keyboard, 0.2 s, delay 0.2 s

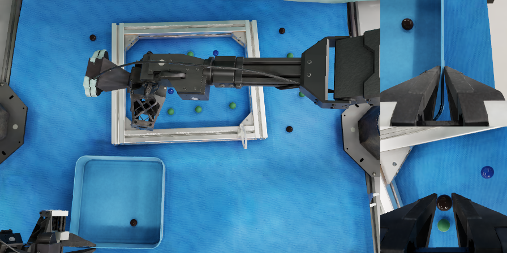R -77 736 216, -16 99 2, 14 0 99, 14. L -184 730 -96, 73 68 -1, -2 0 -100, 3. Camera 791, 3 98 21, 100 -3 0

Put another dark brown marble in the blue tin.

R> x14 L> x3
